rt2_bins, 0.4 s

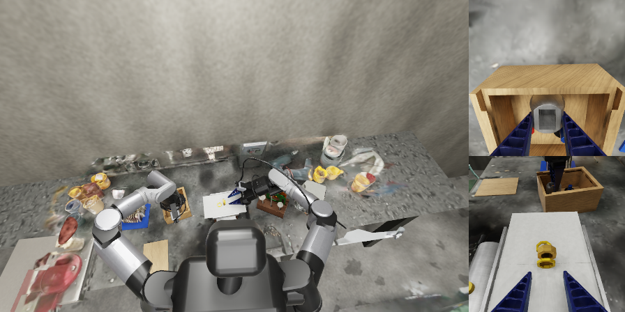R 432 -8 113, -11 88 -47, 99 12 0, 37. L 422 278 62, 0 -1 -100, -30 95 -1, 34. Camera -106 -21 1155, 62 -2 -78, -5 -100 -1

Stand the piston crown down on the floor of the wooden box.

0 128 128 128 128 128 128 164 128 128 126 128 128 128 255
